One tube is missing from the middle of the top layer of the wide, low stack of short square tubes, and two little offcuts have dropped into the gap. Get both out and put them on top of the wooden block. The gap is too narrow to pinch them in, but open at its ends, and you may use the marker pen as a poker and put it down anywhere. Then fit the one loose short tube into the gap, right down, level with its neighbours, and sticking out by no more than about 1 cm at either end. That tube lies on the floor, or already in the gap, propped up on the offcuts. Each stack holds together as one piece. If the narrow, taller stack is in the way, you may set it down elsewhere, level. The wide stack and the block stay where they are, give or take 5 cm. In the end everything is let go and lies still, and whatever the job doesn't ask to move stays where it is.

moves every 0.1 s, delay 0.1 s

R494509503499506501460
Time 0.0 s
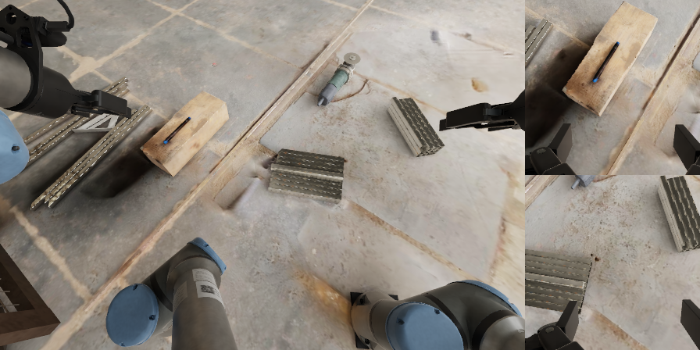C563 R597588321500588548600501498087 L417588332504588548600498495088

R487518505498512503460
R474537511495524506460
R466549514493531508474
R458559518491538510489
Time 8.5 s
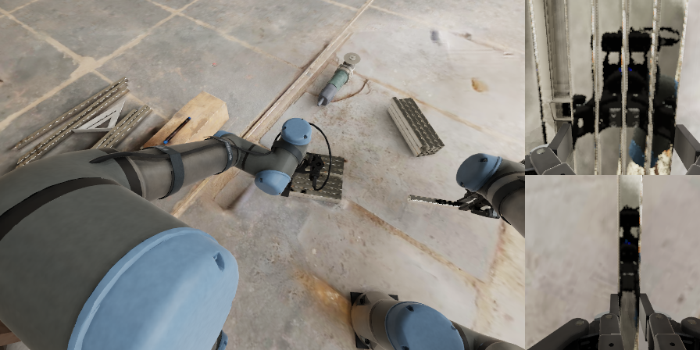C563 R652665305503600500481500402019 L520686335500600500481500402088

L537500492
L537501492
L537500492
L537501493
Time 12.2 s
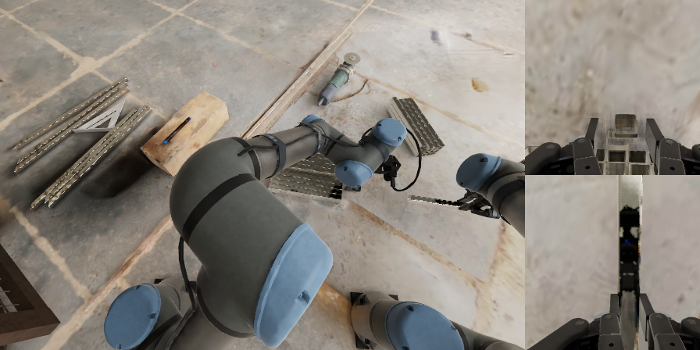C563 R652665305503600500481500402019 L575688335500600500481500402044

L499501501499500500460
L500500500499500500462
L501500500500500500477
L501500500500500500485
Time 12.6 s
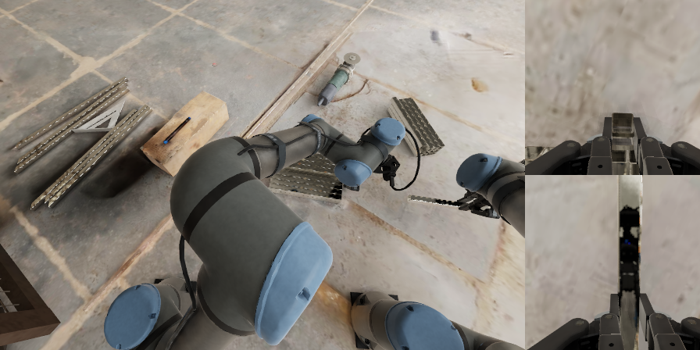C563 R652665305503600500481500402019 L575688336500600500481500402019

L500500500500500500485
L500500500500500500485
L500493500
L500486500
L501473500
L501464501
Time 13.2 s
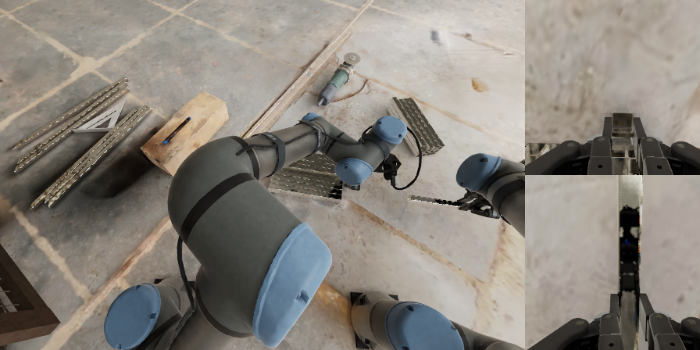C563 R652665305503600500481500402019 L575686335500600499481499402019

L501467501
L501474500
L501487500
L500492500
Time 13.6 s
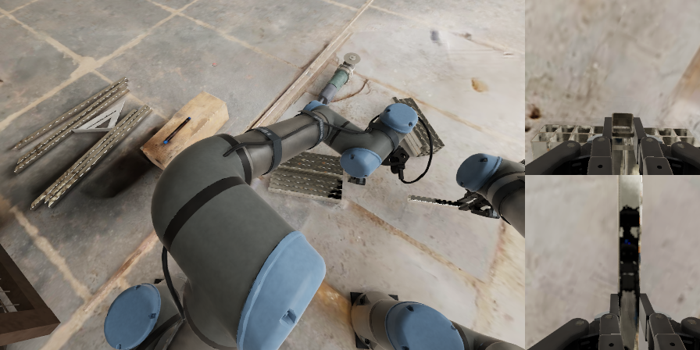C563 R652665305503600500481500402019 L575676336500600499481499402019

L500498500
L500498500
hold
hold
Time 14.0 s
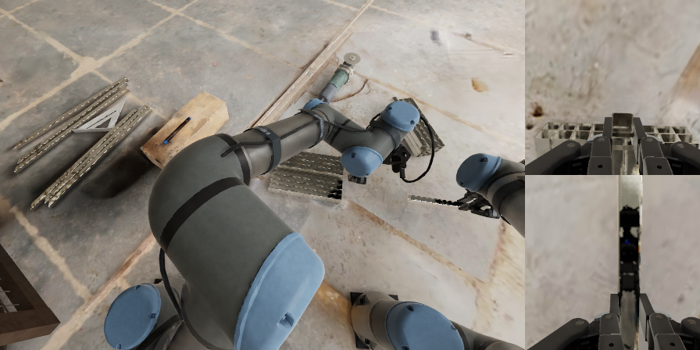C563 R652665305503600500481500402019 L575675336500600500481499402019

L491497505
L481495511
L460491523
L447489530
L437486536
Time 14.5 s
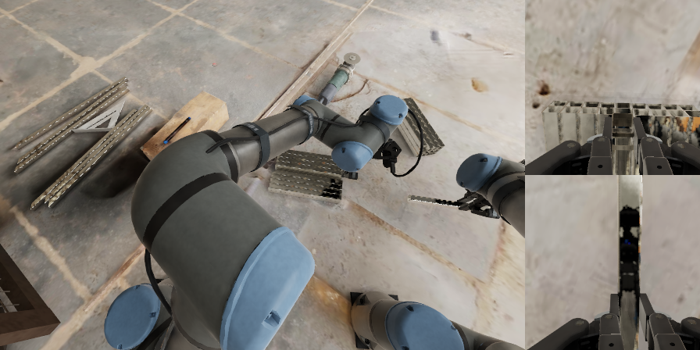C563 R652665305503600500481500402019 L569673339500600500481499402019

L436486537
L434486538
L434486537
L434486537
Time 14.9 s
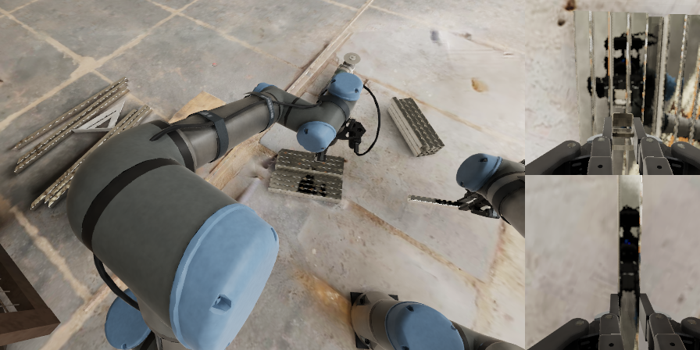C563 R652665305503600500481500402019 L542668354500600500481500402019

L434486536
L434486537
L434486537
L434487537
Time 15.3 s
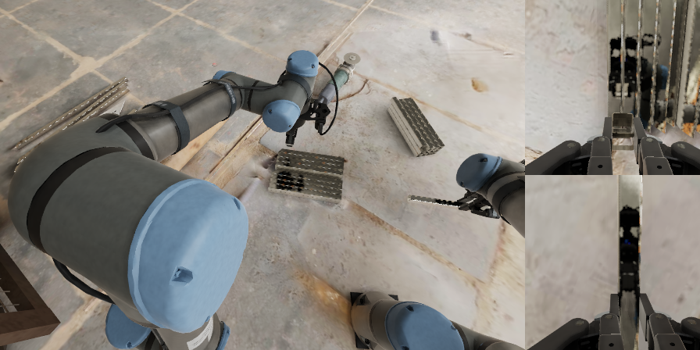C563 R652665305503600500481500402019 L518663367500600500481500402019

L433487536
R490500503499500500490 L433489537
R481500507498500501490 L433490538
R460499514496500501490 L434494538
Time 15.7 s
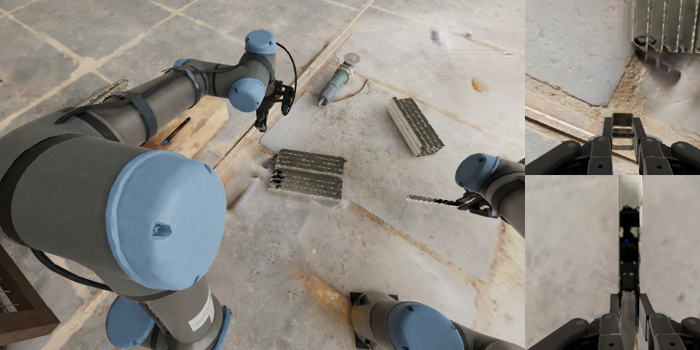C563 R651665306503600499481499402019 L493658380500600500481500402019

R446499519495501502490 L433497538
R434499524494500501490 L433500538
R432500524493500502490 L432500538
R431499525493500502490 L433501538
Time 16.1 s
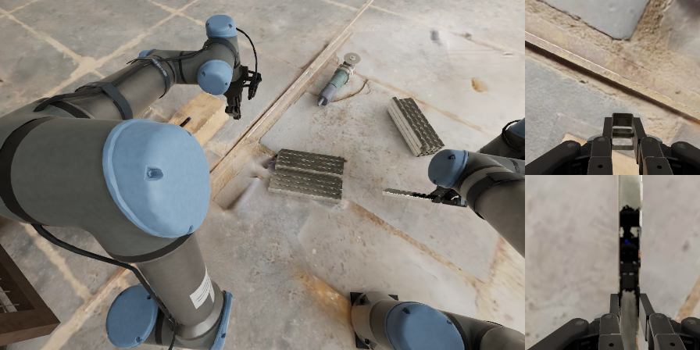C563 R631665313501600492481492402019 L469657394500600500481500402019

R431499525494501502490 L433501538
R431500525494501502490 L436501537
R431499525494500502490 L438501535
R430499526493500502490 L455506525
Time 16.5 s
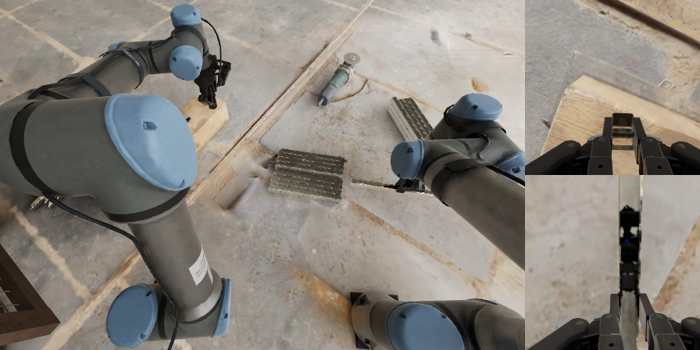C563 R605665321498599484481484403019 L444657407500600500481500402019

R431500525493500501490 L470511516
R431503525493500502490 L488516507
R431505525493500502490 L495517504
R431509525493500502490 L500514501
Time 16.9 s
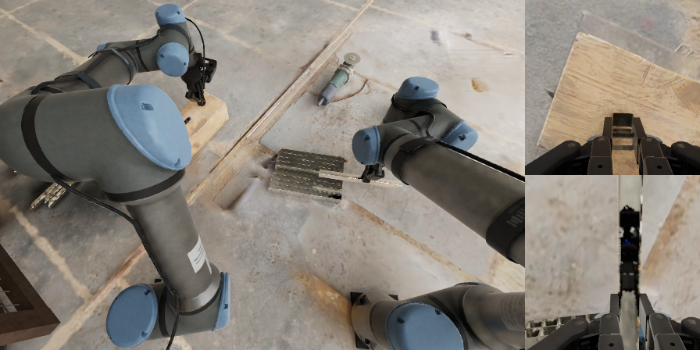C563 R580665330496597475482475405019 L434660413500600500481500402019

R431511525494500501490 L500510500
R434513524494500502490 L500505500
R436514523494500502490 L500503499
R451512517495501502490 L500502500500500500521
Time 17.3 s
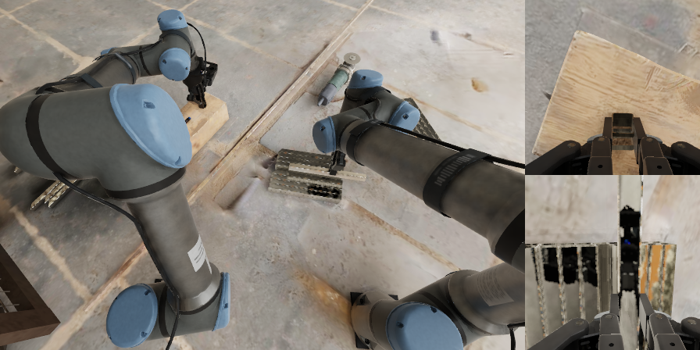C563 R555669339494594467482467407019 L434663413500600500481500402019

R464508512496500501490 L500501500500500500521
R484503506 L500501500500500500521
R493501503 L500501500500500500511
hold
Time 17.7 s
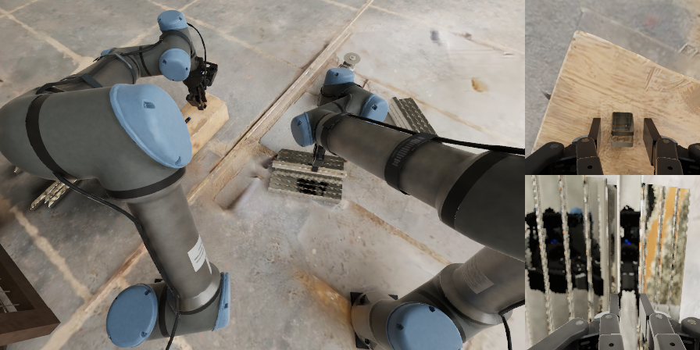C563 R543672343493593463483462409019 L434664413500600500481500402040

hold
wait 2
R500504501 L500489500500500500540
R500508501 L500477500500500500540
R500510501 L500452500500500500540
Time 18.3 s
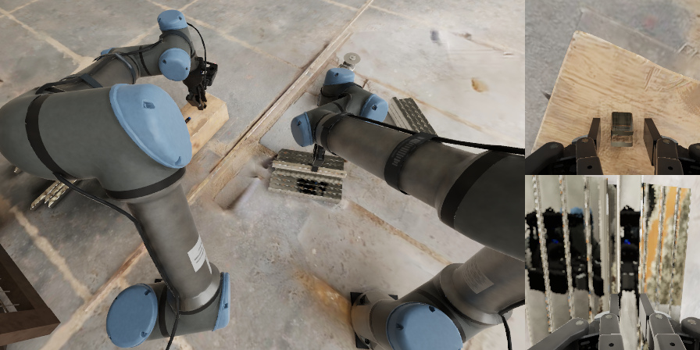C563 R543673343493593463483462409019 L434662413500600500481500402047

R500509500 L500436501500500500534
R500506500 L500440501500500500522
R501505500 L500456501500500500510
R501502501501501500490 L500479500
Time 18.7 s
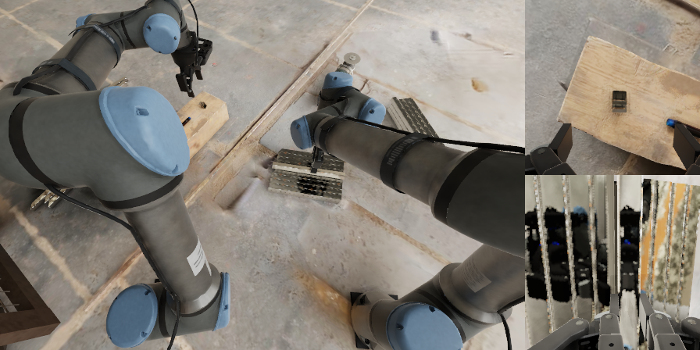C563 R543675343493593463483462409019 L434643413500600499481499402087

R501502502 L500489500
R500501502503500499490
R500500502505500498490
R500500501508500498490
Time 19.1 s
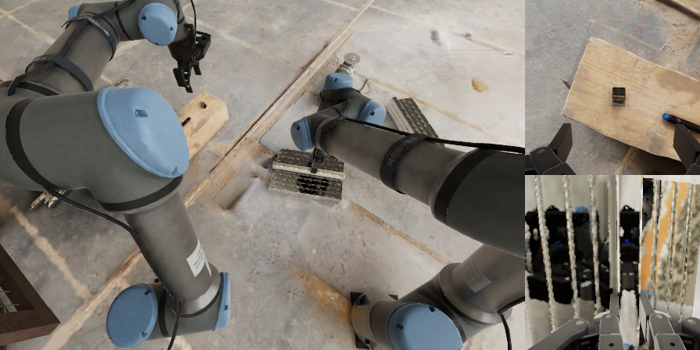C563 R543676344493593464482463409019 L434639413500600499481499402087

R500500500510500498490
R500500500510500498490
R500500500510500498490
R500500500510500498490
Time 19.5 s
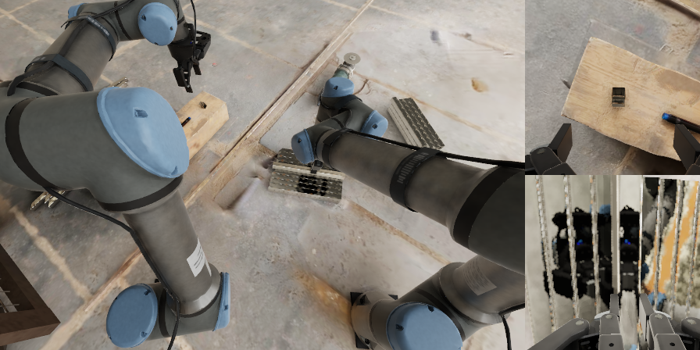C563 R543676344496597476481476405019 L434639413500600499481499402087

R500500499511499498490
R500500499511500498490
R500501499511500498490
R500502500509500498490
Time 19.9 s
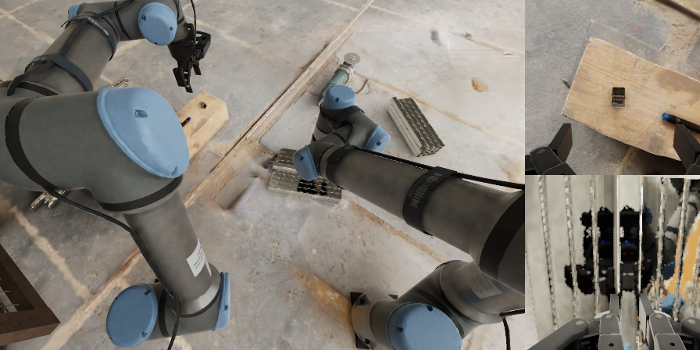C563 R543677343498599489481489402019 L434639413500600499481499402087

R499502500509500498490
R499502500506500498490
R499502500505500499490
hold
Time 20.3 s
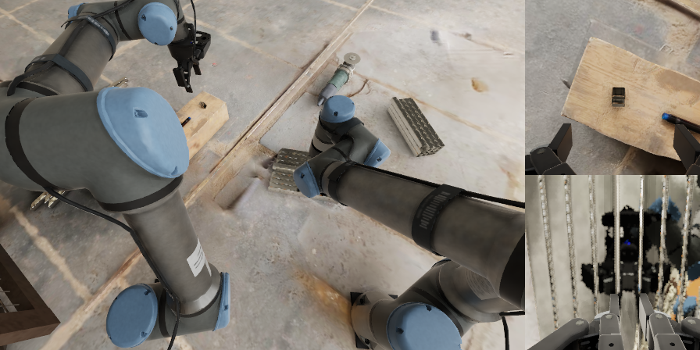C563 R543678343500600499481499402019 L434639413500600499481499402087

R500501500
hold
hold
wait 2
R500500501500500500514
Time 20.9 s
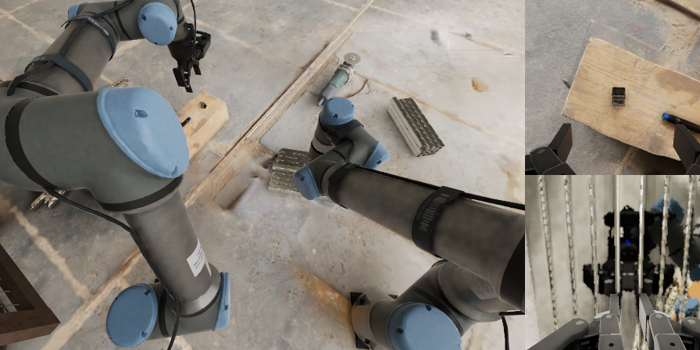C563 R543678343500600500481500402019 L434639413500600499481499402087

R500500501500500500514
R500500501500500500514
R500500500500500500506
hold
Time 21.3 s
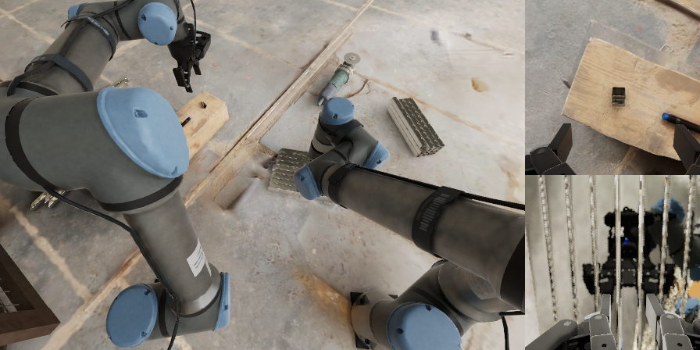C563 R543678343500600500481500402033 L434639413500600499481499402087

hold
R500491500
R500481500
R496460501500500500540
R492446502500500500540
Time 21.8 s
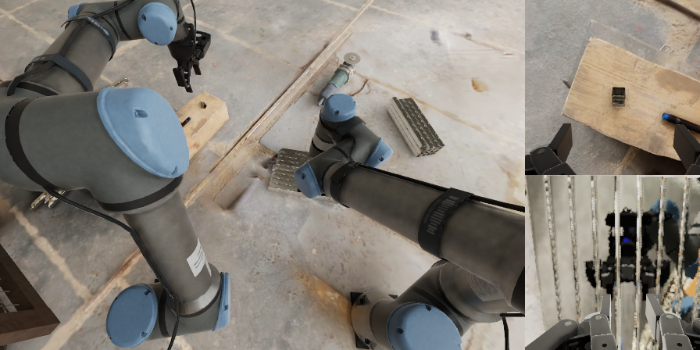C563 R543674343500600500481500402033 L434639413500600499481499402087

R489436503500500500540
R489437502500500500540
R491451502500500500528
R493464501500500500515
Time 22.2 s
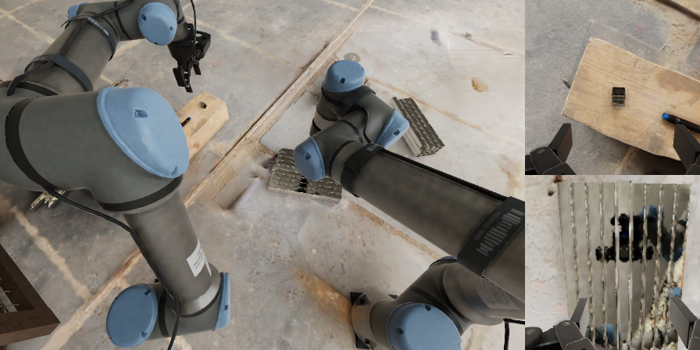C563 R539652344500600500481500402078 L434639413500600499481499402087

R497484500
R499492500
hold
hold
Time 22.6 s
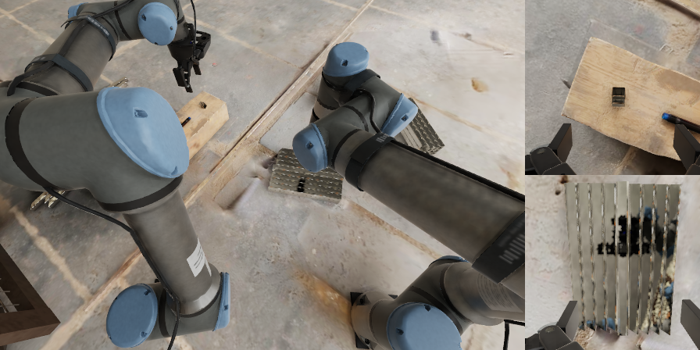C563 R538646344500600500481500402087 L434639413500600500481499402087

hold
hold
hold
hold
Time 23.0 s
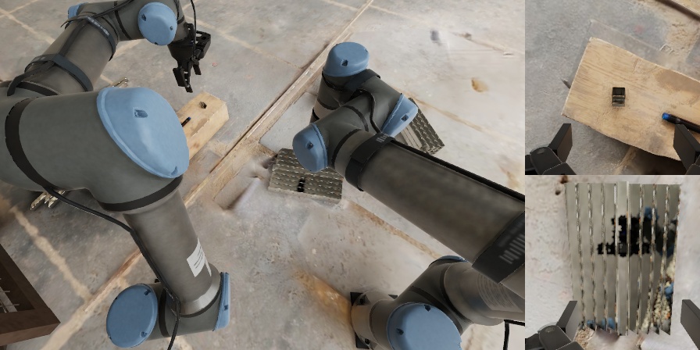C563 R538646344500600500481500402087 L434639413500600500481499402087

hold
hold
hold
hold
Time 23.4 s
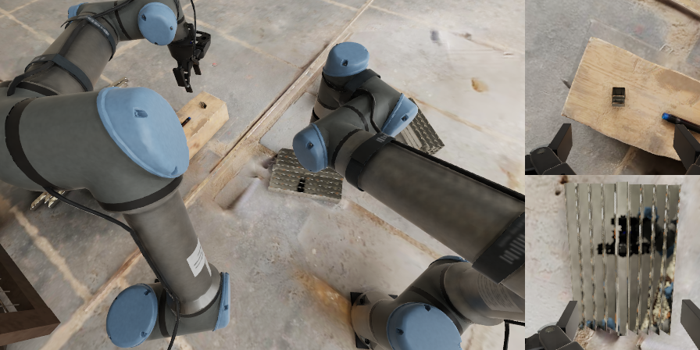C563 R538646344500600500481500402087 L434639413500600500481499402087

hold
hold
hold
hold
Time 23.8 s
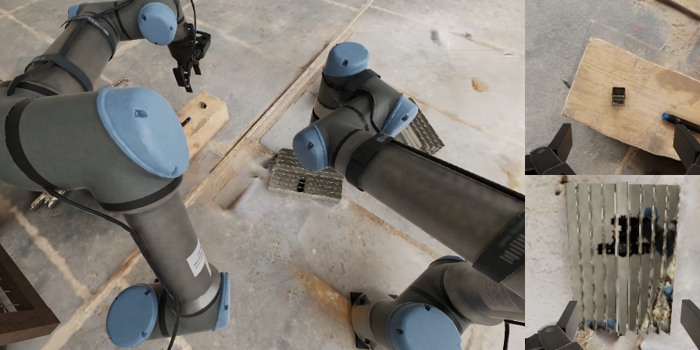C563 R538645344500600500481500402087 L434639413500600500481499402087

done
